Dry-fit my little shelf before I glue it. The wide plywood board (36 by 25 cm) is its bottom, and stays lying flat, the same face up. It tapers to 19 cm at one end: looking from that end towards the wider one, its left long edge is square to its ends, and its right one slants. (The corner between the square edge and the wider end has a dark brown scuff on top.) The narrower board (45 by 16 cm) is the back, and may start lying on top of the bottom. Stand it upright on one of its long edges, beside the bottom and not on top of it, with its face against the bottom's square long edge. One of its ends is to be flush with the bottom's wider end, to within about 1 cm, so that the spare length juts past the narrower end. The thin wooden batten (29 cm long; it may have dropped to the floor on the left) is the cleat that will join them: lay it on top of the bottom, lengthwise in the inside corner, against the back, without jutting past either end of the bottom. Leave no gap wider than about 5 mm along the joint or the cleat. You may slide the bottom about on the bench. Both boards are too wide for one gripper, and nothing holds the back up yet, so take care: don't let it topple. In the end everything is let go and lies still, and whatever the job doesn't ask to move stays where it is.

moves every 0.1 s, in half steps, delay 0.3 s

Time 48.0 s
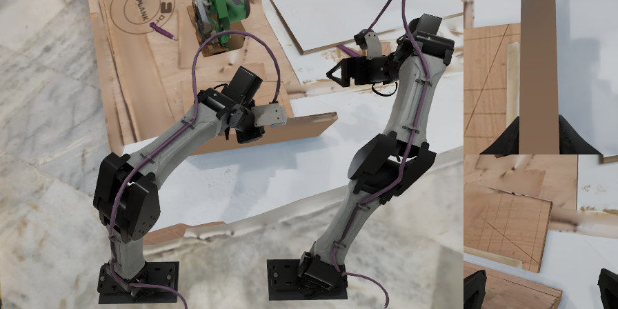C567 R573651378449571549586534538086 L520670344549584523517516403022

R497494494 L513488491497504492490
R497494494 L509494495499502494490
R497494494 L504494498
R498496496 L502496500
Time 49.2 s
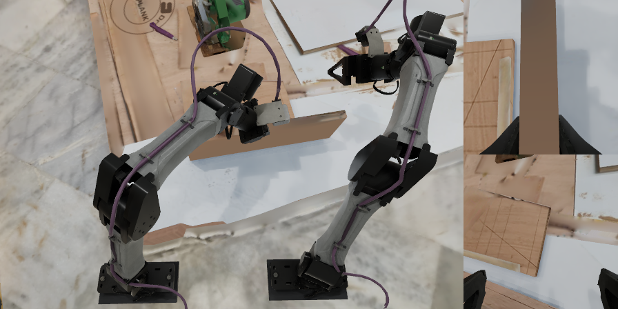C567 R573649378450570552586532540086 L523668342555581518517511402022

L496500496
L498500498
L498496498
L500494500
L500494500
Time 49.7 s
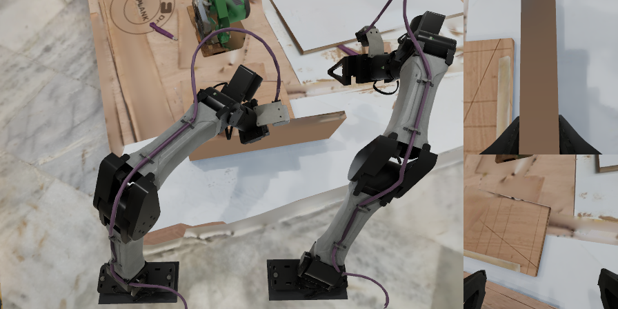C567 R573649378450570551586532540086 L523668342555581518517510402022

L500496504
L499496508
L498500518498500502490
L499504528
L498508538496498504490
L500522544492498503490
L498540538487500505490
L497548530485502507490
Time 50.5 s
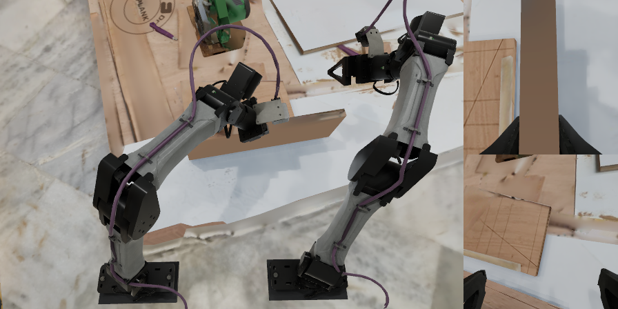C567 R573649378450570551586532539086 L523666344556581519518511402022

L496546522485504507490
L498538522487504505490
L498532522488504503490
L498528522488504503490
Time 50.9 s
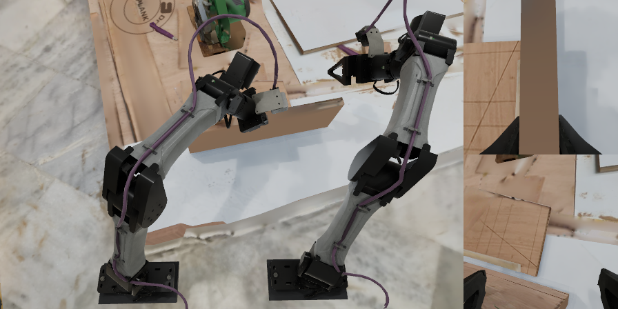C567 R573649378450570551586532540086 L522667350555581520520510402022

L498530520488504503490
L496532518488504503490
L497534510488504503490
L497536508486504503490
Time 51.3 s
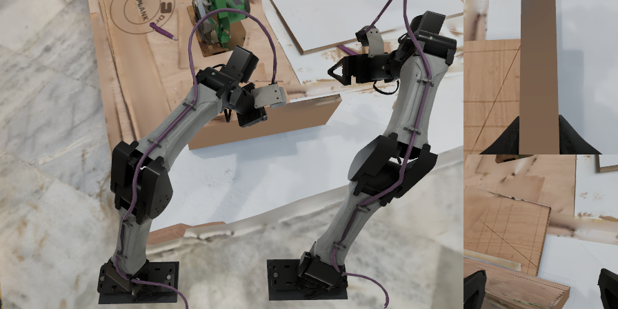C567 R573649378450570551586532540086 L522667354555582518520509402022

L497536510486504503490
L499538510488504503490
L497538506488504503490
L498538500488504503490
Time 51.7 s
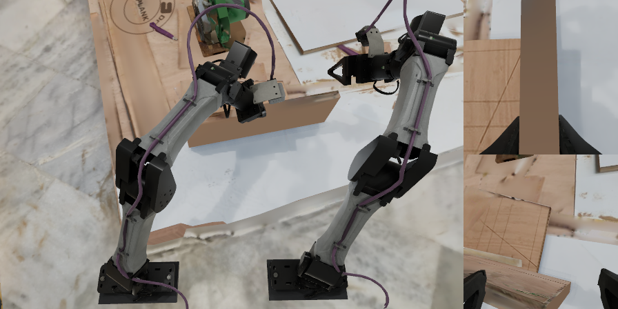C567 R573649378450570551586532540086 L521667357555582517520507402022

L500540498490504503490
L500538498490504503490
L500538498490504503490
L500538498490504503490
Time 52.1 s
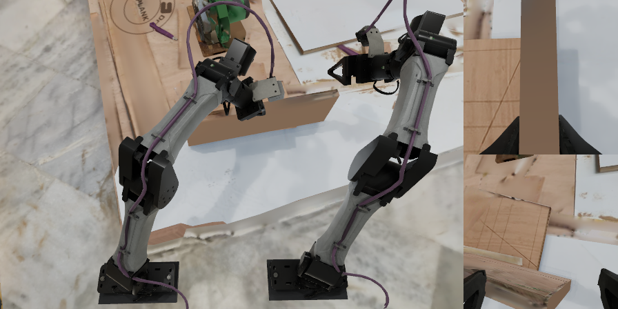C567 R573649378450570551586532540086 L521667358555582516520506402022

L500538498490504503490
L502536498490504501490
L500532498492504501490
L498528496492502501490
L500526496494502501490
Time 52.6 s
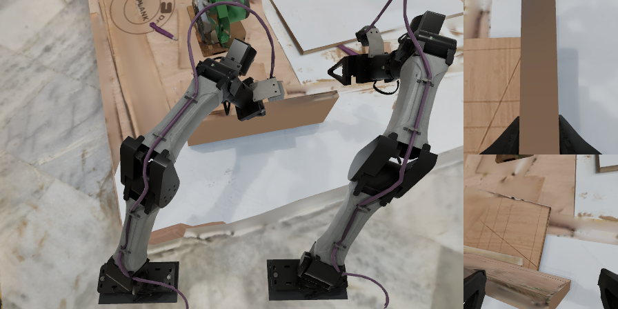C567 R573649378450570551586532540086 L521668358555582515519505402022

L501526494494502503490
L501526494494502503490
L499526494496502504490
L499526494495502506490
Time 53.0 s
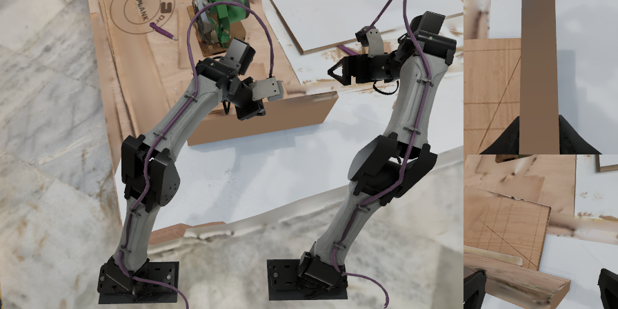C567 R573649378450570551586532539086 L521669359556582514519504402022

L499526494495500506490
L497526494495500506490
L494524495495500508490
L494524495495500506490
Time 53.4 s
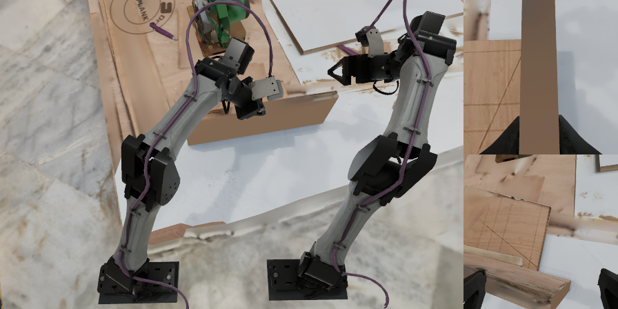C567 R573649378450570551586532539086 L521668359557581513518503402022

L494524495495500506490
L494524495495500508490
L494524495495500508490
L494524495497500506490
L494524495497500506490
L494520495495500506490
L492516495495498510490
L493508493495498510490
L493498491495498510490
L491490485497498510490
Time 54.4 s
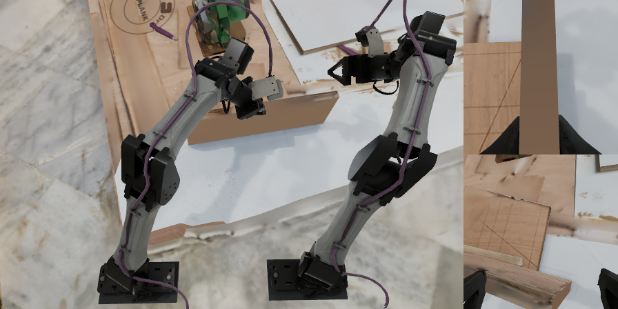C567 R573649378450570551586532539086 L522668359558580513518503402022

L490482479497496510490
R498502500500498500500 L488480465501496510490
R494502497 L485478448505496511490
R482508494500488496500 L483480430509496511490
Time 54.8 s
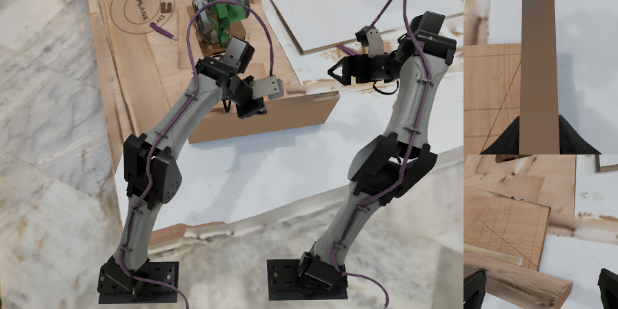C567 R573649378450570551586532539086 L522668360558580512517503401022

R471516489503480494500 L482480418511494511490
R452526481503468490500 L480482416513492511490
R430536475503458488500 L476482417515488510490
R417534469507450487495 L478460435528488505490
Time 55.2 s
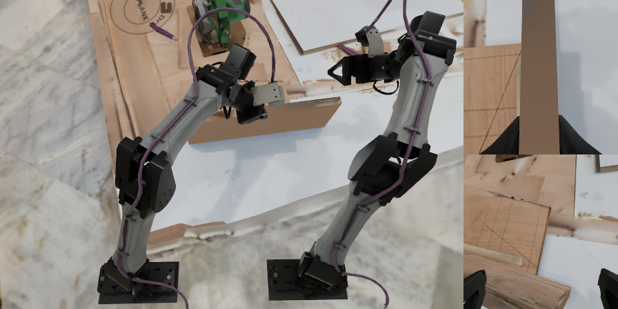C567 R573650378450570551586531541086 L522669355558580516514509401022

R415526465510448485495 L475466433528486505490
R419516464514446485493 L474474437530484505490
R421506462518446484500 L472480439532484505490
R422504460518446484494 L472486443532482505490
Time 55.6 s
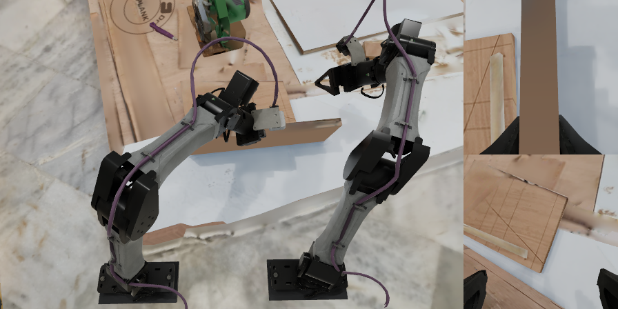C567 R564658376444573540578529556083 L521673342555581521511518402022

R420508458516446484500 L471492445532482505490
R422506458516446482495 L475494453530482505490
R426508456516446482500 L476498461528480505490
R428510454514446481495 L477494471520480504490
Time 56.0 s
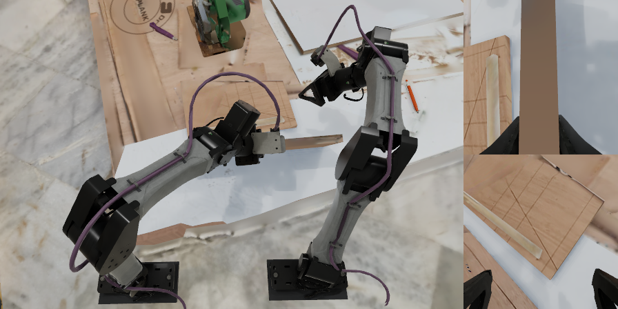C567 R551664373439574528562522575076 L521674332554576536509537408022

R430512455514448483500 L476492479514480503490
R432520457512448483500 L475488489504482502490
R434532457510446483500 L473488493500482502490
R437544463510448483500 L470486495496482502490
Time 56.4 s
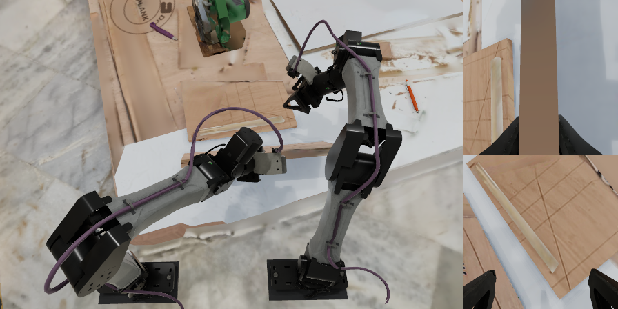C567 R539669369439577517542514590070 L521676326553570548508552415022

R443560466508448483500 L470486495496482502490
R463560472503460486500 L470486495496482502490
R472564479501466486500 L470486495496482502490
R478560482501470488500 L472486495496484502490
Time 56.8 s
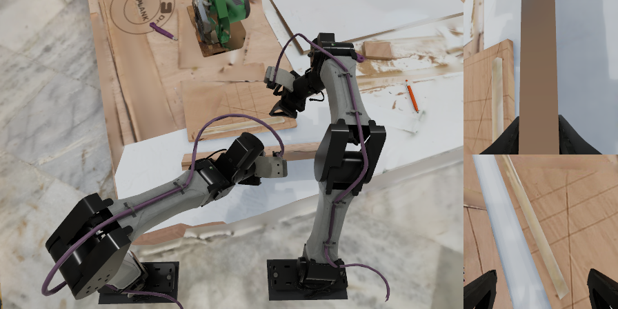C567 R528673365441581507518505598070 L521677325552569550508554416022

R478556482501472488500 L476486500496486502490
R476552481499474490500 L482490502498490502490
R484540482497480492500 L491492505502494502490
R490534483497484494500 L495492506
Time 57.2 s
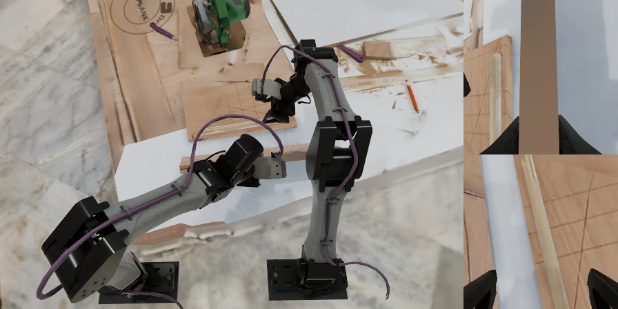C567 R522680364445583500502501600070 L520676324551570550511552415022

R493528485499486494500 L499492508
R491524485499486494500 L499492508
R487526485499486494500 L499492508
R486530482497486494500 L499492508
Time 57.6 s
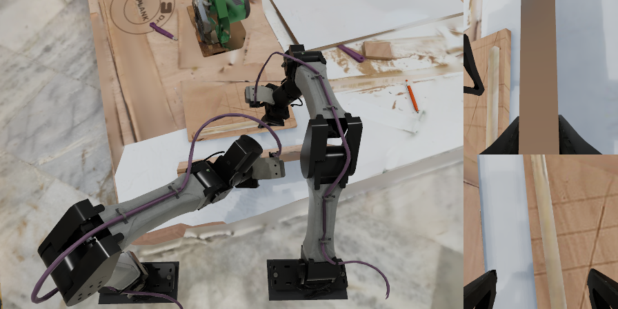C567 R519685363447585496493501600070 L518676323549571550514551415022

R490526483497488494500 L499492508
R492524483496490496500 L501492508
R496522483494490495500 L501492508
R498520484494492495500 L501492506
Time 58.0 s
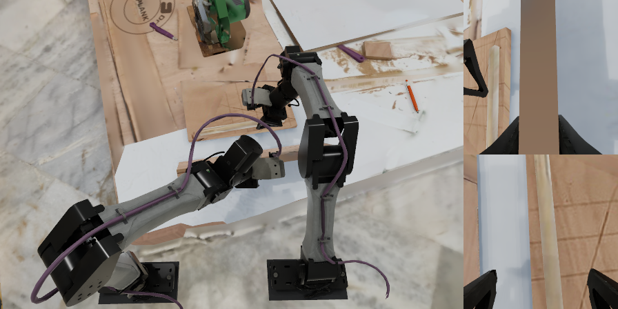C567 R517687363449586495488499599070 L518676323548572550514551415022

R498518482494494495500 L503492506
R498512484494494495500 L503492506
R498508484494496497500 L506492505
R498508484494496497500 L506492505
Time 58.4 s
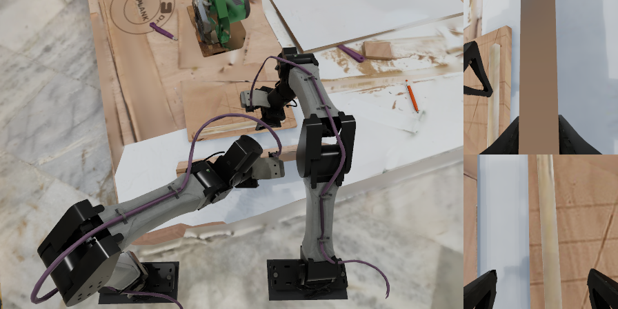C567 R517689363450586494485499599070 L518676323548572551514551415022

R500508484494496497500 L506492505
R502508484494498497500 L506492505
R501506486494498497500 L506494505
R501504490 L506494505
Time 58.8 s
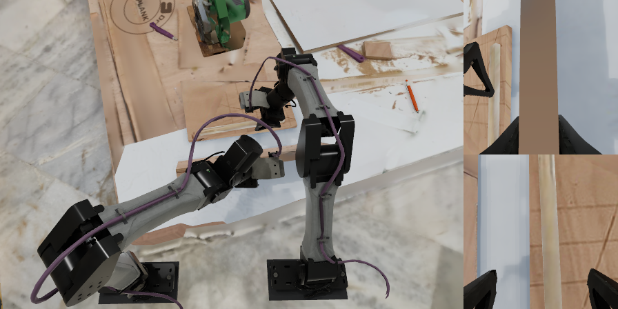C567 R516689363450586493484499599070 L518676323547572551513551415022

R500500496 L506494505
L506494505
L506494503
L506494503
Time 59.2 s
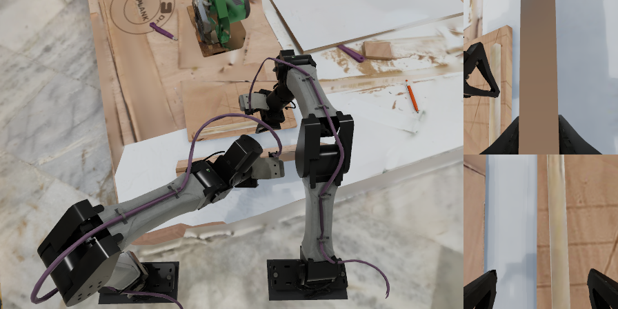C567 R516690361451587491483501599070 L518676323547572551513552415022

L506494503
R496512502 L506494503
R492526501 L506494503
R488538499 L506494503
R486542501 L506496503
R487538507 L506494503
R491530511506504501500 L506496503
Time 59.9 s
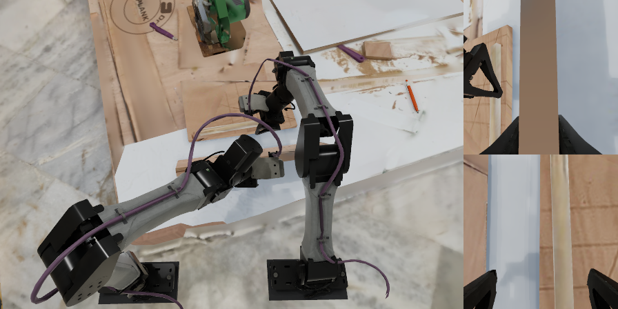C567 R516692360452587489482502598069 L518676323547572551513552415022

R495520514506504501500 L506494503
R495518512504506500500 L506496503
R495514514504504502500 L504496502
R493518509 L504496502
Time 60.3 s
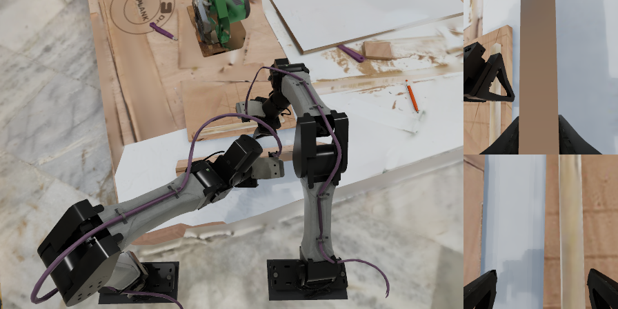C567 R514697359452587488481503598069 L518676323547572551513552415022

R493518505 L504494500
R494516503 L504496502
R493512505 L504496502
R495508508 L504496500
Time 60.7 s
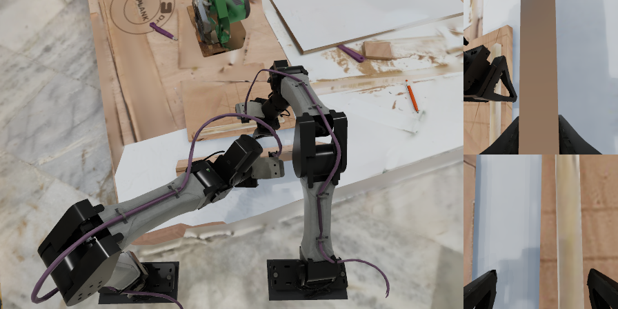C567 R514699359452587489481502598069 L518676323547572551513552415022

R495506506 L504496500
R495504506 L504496500
R496504504 L504496500
R496504504 L504494500
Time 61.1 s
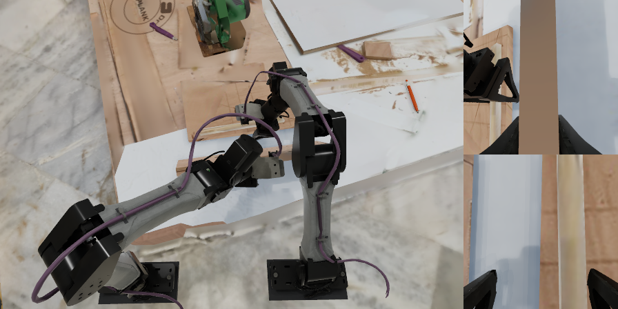C567 R514701359452587489481501598069 L518676323547572551513552416022

R496502504 L504496500
R496500504 L504496500
L504496500
L504496500
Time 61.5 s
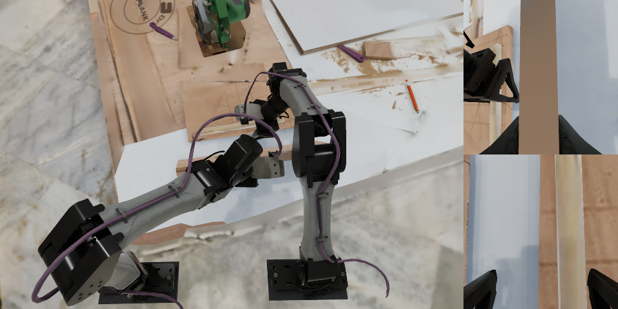C567 R514701360452587490482501598069 L518676323547572551513552416022

L504496500
L504496500
L502496500
L502496500
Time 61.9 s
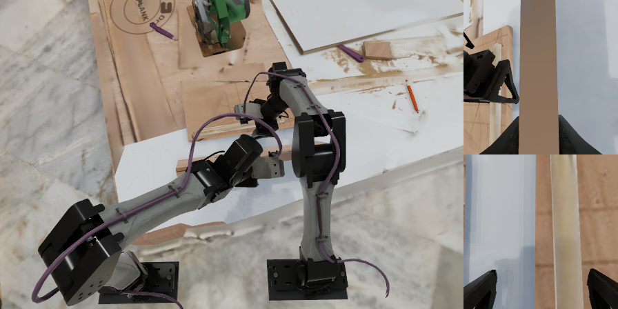C567 R513701360451587491483501599069 L518676324547572551513552416022

L502496500
L502496500
L502496500
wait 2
R500500498500500500484
R500500498500500500484
R502500498500500498491
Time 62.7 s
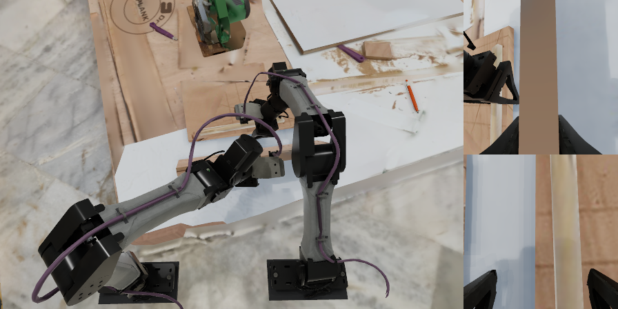C567 R513701360451587491483501599069 L518676324547571552513552416022

hold
hold
hold
R502500498500500498486
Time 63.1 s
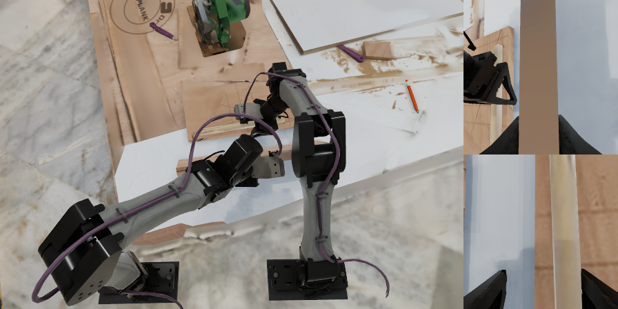C567 R513701360450586491483501599054 L518676324547571552513552416022

R502500498500500498486
R504500498498500498492
R504498498
R504498498
R504498498
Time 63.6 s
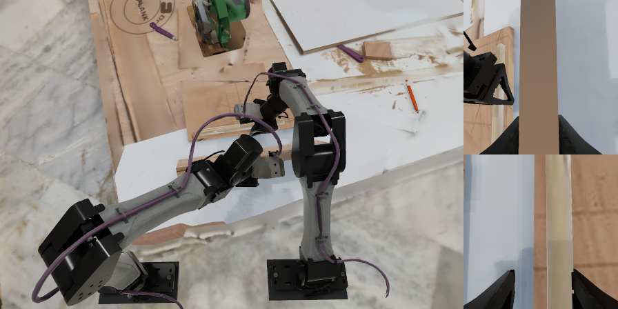C567 R513701360450586491483500599041 L518676324547571552513552416022

R504500498498500498486
R504500500500500498486
R502500502500500498478
R502500502500500500485
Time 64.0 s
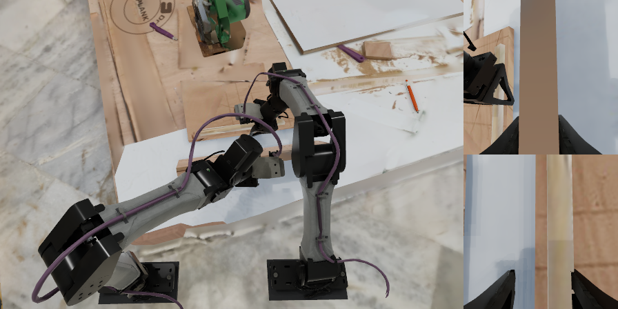C567 R513701360450586491483501599038 L518676324548571551513552416022

R500498502502500500491
R499500506504500500494
R499500506504500500495
R499500506504500500495
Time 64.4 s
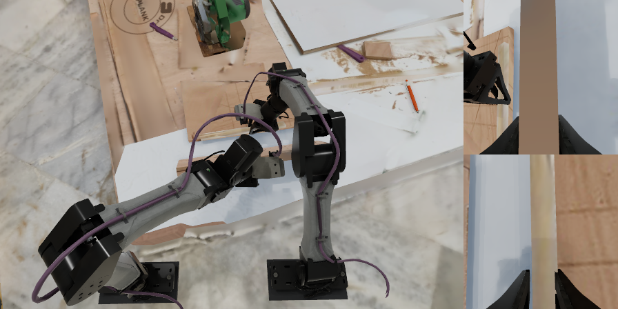C567 R513701359451587490483502599018 L518676324548571551513552416022

R499500506504500500489
R499500506
R499500506
R499500506
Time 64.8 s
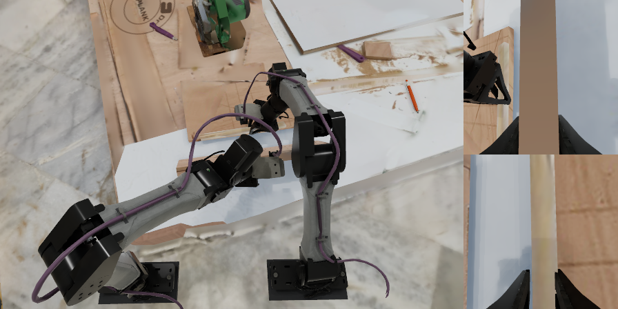C567 R513701359451587489483503599018 L518676324548571551513552416022

R499500506
R500500504
R498500504
R500500504
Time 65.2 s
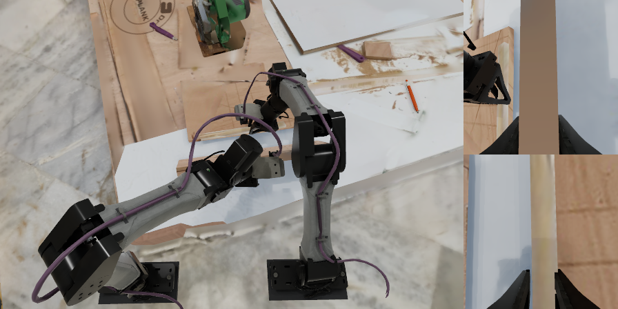C567 R513701360451587490483502599018 L518676324548571551513552416022

hold
hold
R500500500500500500514
hold
R500500500500500500496
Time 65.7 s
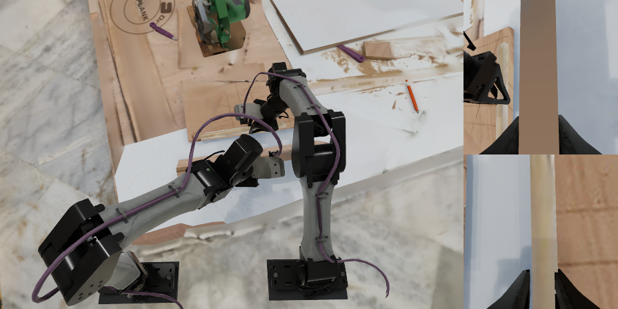C567 R513701360451587491483501599018 L518676324548571551513552416022

R500500498498500500488
R501498494496500500494
R501498490
R501498490
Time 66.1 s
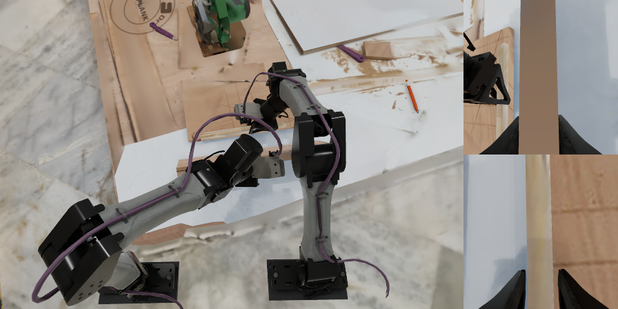C567 R513701361451587492483499599021 L518676324548571551513552416022

R501498490
R501498490496500500515
R501496492496500500515
R502484498498500500511
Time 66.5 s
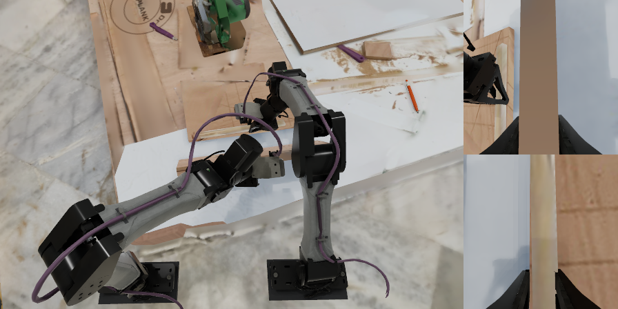C567 R513701361451587493483499599018 L518676324548571551513552416022

R501470506
R511442509502504502505
R519418514504510504500
R517424514503510506500
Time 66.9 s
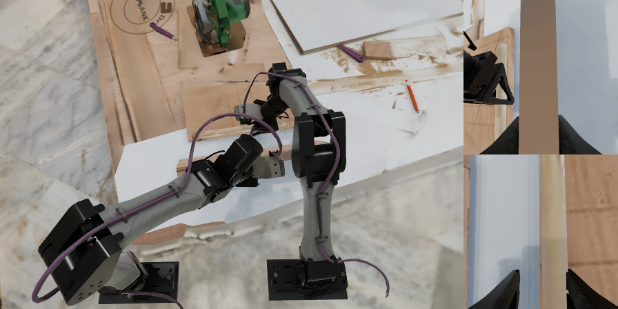C567 R513701359452587489483503599034 L518676324548571551513552416022

R528412517503518508509
R536400520503526512509
R538388524505530515505
R544382527506538517508
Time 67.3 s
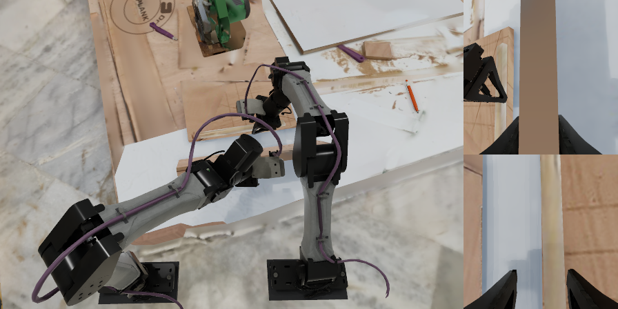C567 R515696359452587488485505599040 L518676324548571551513552416022

R546384527506542521508
R534404520504536519500
R542414524504540521505 L500498504496500500490
R547418529504544522505 L499496510490500499490
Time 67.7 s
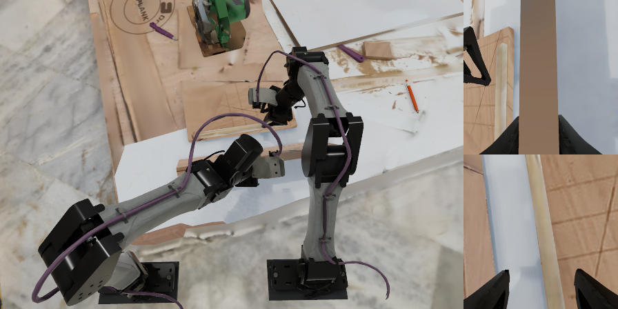C567 R524686362450586494500507600052 L518676324548571551513552416022

R557416532504550524508 L498494522480500496490
R563408537506554525506 L495498532470500497490
R566404539508556523508 L492510537460500498490
R562400539508556523505 L491528531450502501490
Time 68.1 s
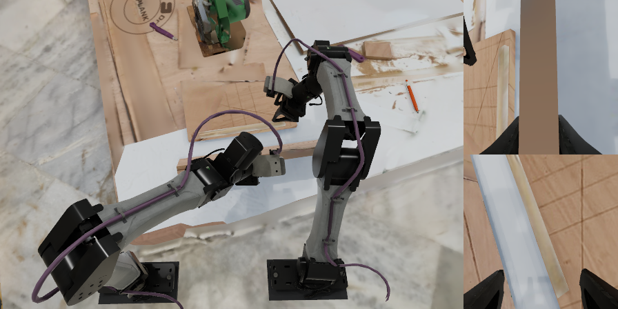C567 R533679364445584501520511597059 L519673325549571551514551415022

R560402540510556523508 L490542521443504504490
R562402543510556523506 L491548511441506504490
R566404543512556523508 L495550506443506504490
R568402545512554521506 L500548502447506503490
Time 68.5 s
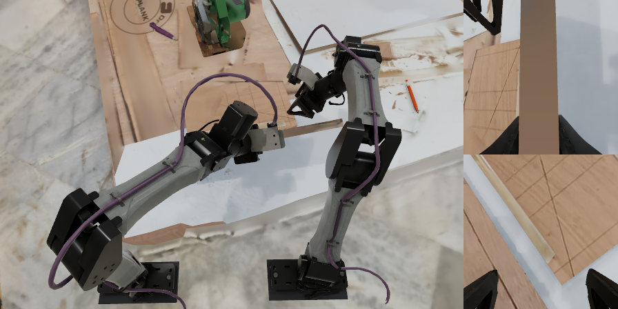C567 R545673367443581514546518587069 L518665336552572545519542411022

R570402543512554521508 L504550504455506503490
R566402543512552519505 L506550503460506502490
R545420535512538517500 L505552488466506503490
R537432532513534515506 L506552484468506503490
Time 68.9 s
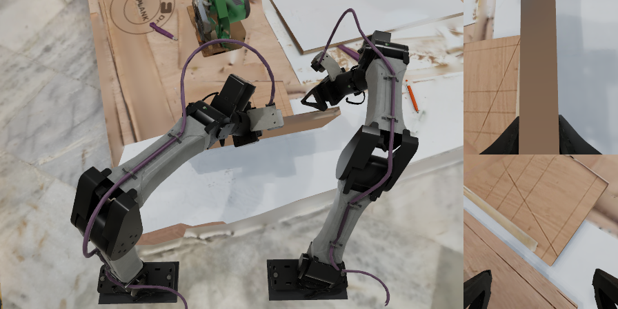C567 R557665371444578527567524570079 L518665343553578533520527406022

R531438529513530513506 L506550484468506503490
R533438530513528513500 L507548489470506503490
R531436531515524510500 L505548490472506503490
R531438529517520508500 L501550488470506503490
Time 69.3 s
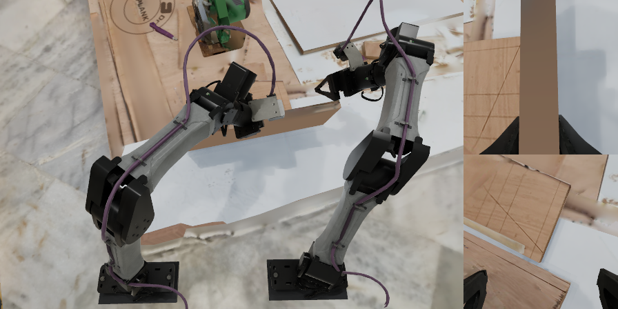C567 R566659373447576537579529553086 L520665347553580529520521404022

R526452525513516509500 L501550486470506503490
R520464522511514509500 L501550486470506503490
R518466524511512509500 L502552484470506503490
R514476522511508507500 L502552478472506503490
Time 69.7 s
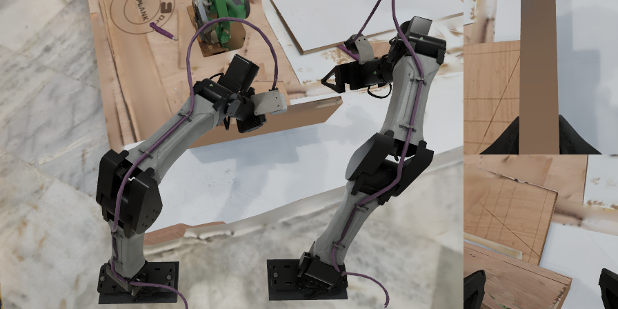C567 R570654375450575544584531544087 L521665351554580527520518404022

R512478521512506505500 L502552478472506503490
R508482521512504505500 L502552478472506503490
R508482521514502505500 L500552478472506503490
R508482521514502503500 L499552474472506501490
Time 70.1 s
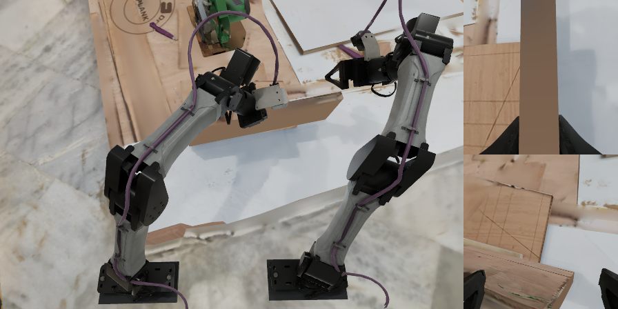C567 R572652375451574546586533539087 L522665354554581525520517404022

R508482521514500503500 L497552470474506501490
R506484519514500503500 L497552468474506503490
R504486517510500503500 L497554468474506503490
R501492510508500501500 L497554468474506503490
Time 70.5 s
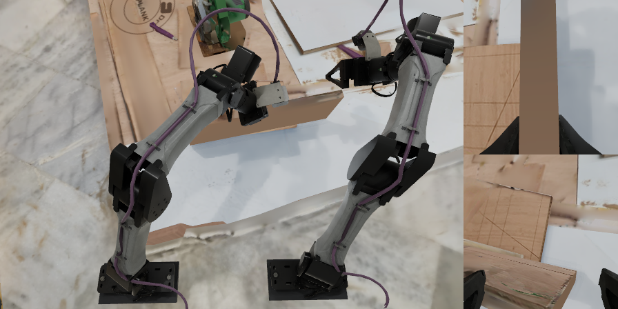C567 R572651376451573547586533538087 L522665355554581524520516403022

R499496506 L497550470476506504490
L496544478479504504490
R498500498 L493530485487502505490
R496502496 L495506491
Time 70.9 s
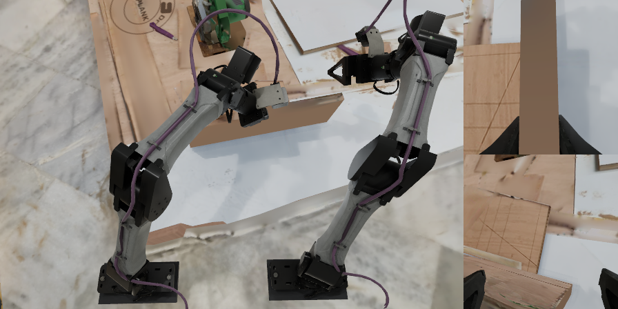C567 R573649378451570551586532539087 L523667353555581520519511402022

R497502494 L499490494
R498500496 L501490494
R498494496 L501490494
R500490498 L501490494
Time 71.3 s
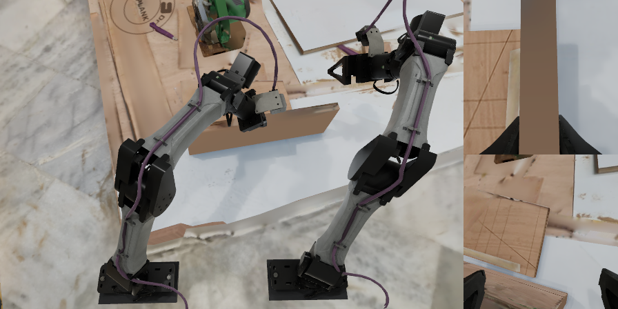C567 R573650379450570551586532539087 L522673352553584513518504402022

R500490498 L501490494
R500488498 L501490494
R500490498 L499490494
R500490498 L498490496
R500490498 L498492496
R500490498 L498492498
R500492498 L498492500
